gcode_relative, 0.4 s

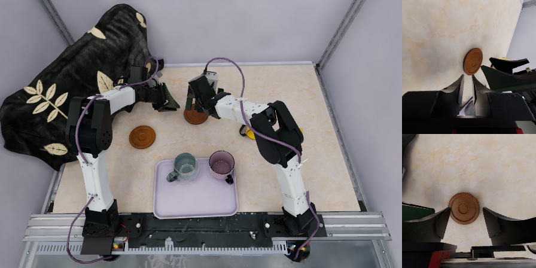R 473 4 62, 73 13 -67, -2 -98 -20, 86. L 469 113 60, 36 -67 -65, -1 -70 71, 20. Camera -113 -17 855, 49 2 -87, 0 -100 -2

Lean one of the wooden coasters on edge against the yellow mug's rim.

T1 G91 G1 X-0.8 Y-0.4 Z-0.4 A0.2 B0.2 C-0.3 S87.0
T2 G91 G1 X0.3 Y-0.2 Z0.1 A-0.1 B0.1 C0.0 S19.8
